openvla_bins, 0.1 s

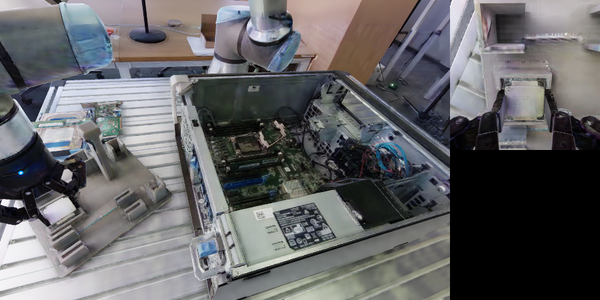R -299 108 391, -12 68 72, 67 -48 56, 44. Camera 418, 12 -69 -72

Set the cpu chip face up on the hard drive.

129 125 125 128 128 128 13
